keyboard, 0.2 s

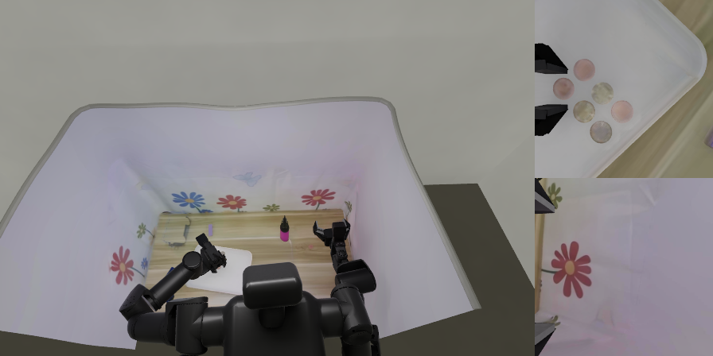R 242 1083 531, -4 30 95, 100 -4 6, 107. L -262 1372 418, 1 100 0, 81 -1 59, 36. Camera 1388, -2 82 57, 100 2 0

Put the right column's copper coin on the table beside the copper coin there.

L> f2 x2
